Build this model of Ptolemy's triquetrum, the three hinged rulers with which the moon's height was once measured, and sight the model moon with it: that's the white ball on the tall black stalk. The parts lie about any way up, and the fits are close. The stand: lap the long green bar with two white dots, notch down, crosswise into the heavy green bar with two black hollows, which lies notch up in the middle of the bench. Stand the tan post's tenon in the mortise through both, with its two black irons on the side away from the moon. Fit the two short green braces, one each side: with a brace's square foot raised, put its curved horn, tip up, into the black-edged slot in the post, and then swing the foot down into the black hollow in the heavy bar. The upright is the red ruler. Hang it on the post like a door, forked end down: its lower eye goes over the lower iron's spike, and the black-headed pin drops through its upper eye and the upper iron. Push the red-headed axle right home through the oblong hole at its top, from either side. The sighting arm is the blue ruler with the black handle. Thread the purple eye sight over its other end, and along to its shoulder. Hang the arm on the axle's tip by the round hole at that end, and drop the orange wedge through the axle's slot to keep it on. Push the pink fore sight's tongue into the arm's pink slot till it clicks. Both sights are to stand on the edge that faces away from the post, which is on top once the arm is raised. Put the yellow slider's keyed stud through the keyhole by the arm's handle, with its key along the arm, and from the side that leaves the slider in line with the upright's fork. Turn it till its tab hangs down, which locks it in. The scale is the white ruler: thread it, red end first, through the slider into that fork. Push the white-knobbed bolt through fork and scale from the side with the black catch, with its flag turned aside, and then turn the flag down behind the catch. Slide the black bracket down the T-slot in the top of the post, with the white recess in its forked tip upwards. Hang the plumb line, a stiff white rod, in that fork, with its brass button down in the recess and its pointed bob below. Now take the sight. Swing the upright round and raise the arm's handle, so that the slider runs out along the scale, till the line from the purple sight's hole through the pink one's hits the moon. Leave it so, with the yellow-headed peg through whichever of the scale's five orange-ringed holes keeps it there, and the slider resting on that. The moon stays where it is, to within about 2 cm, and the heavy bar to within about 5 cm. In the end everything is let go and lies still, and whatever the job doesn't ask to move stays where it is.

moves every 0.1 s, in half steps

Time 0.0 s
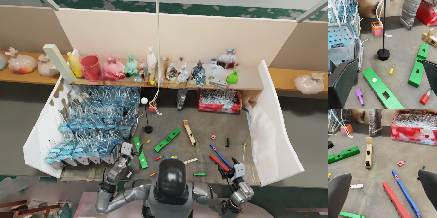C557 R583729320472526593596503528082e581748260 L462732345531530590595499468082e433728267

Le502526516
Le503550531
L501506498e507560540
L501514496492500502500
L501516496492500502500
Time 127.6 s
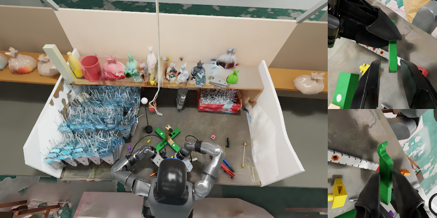C557 R515769318463587466449451429014e565705321 L510767325576558472442543431024e441739308

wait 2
L489496502
L481490504
L460470514
L443454520
L429436532514498490500
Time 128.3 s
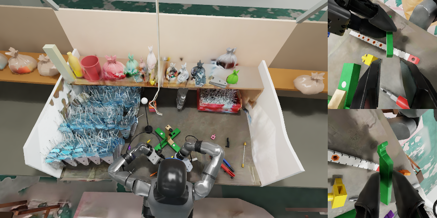C557 R515769318463587466449451429015e565705321 L502762328576559472441543431024e438735306

L422426537530498479500
R494496501498502503490 L442436536549498470505
R492492502494506506490 L464448533560498463505
R481480507484516513490 L482466527562496464500
R471470507474524521490 L486476522560496470500
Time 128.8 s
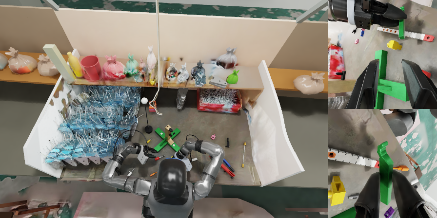C557 R513767319458583464448445435015e565705321 L493752334589546494457576451029e434731299

R462458513465534532490 L492482516553496475500
R456448516459540537490 L492486512546496478500
R455444521456540538490 L493490510537496484500
R456442523456536541490 L493492507529496488500
R463448523461532537490 L494496506521498494500
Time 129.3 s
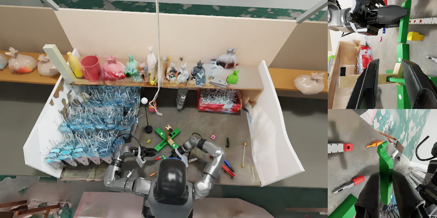C557 R505758323428556458453417470015e568709321 L492749336595531508472593475029e435738295

R467454521466526533490 L495498504512498496500
R475460517472520527490 L496502502
R478466515477516523490e504524501
R485474509483512518490e506520499 L498504499
R488480507490508512490
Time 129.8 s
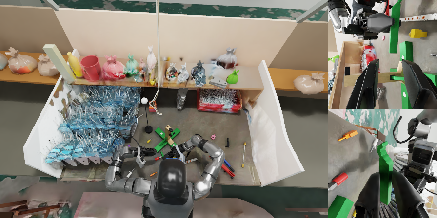C557 R501752325416537461464407491015e568714322 L492748337595529509473594479029e435740295

R492486504494504508490
R496490502497502505490
R496492499
R496492499
R496492499
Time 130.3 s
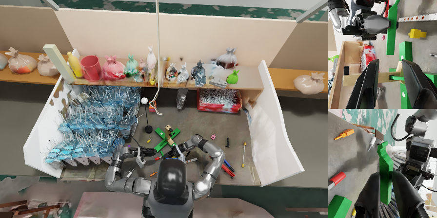C557 R500751326414534461466406493015e568714322 L492749337595529510473594479029e435740295

R496492499
R496492499
R496492499
R496492499 L506502502
R497492498 L513504502502500501500
R497494498 L531510504504502498500
R498494499 L544516505505502496500
R497494501 L546516506
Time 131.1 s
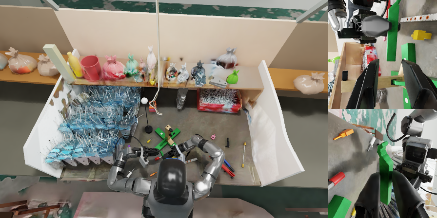C557 R500751326414534461466406493015e568714322 L496750337596527510475595481029e437743296

R497494501 L541516503
R498494499 L529512503
R497494501 L523508501
R498494499 L512504501500502500471
R498494499 L508500498500502500471
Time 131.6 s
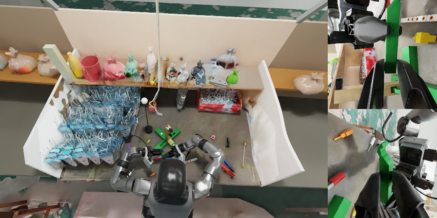C557 R500751326414534461466406493015e568714322 L502752338596527510475595481014e440747297

R497494501 L504500498500502500485
R497494501 L504502498499500502488
R496494499 L504502498499502502488
R496494499 L502502497500502500488
R496494499
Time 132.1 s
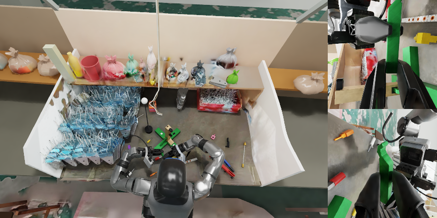C557 R500751326414534461466406493014e568714322 L502752338596527510475595481013e440747297

R496494499
R496494499
R496494499
R496494499
R496494499
R496494499
R496494499
R497494498 L501500498499500502516
R496494499 L501500498499500502516
R497494501 L502500501500500500512
L499496504
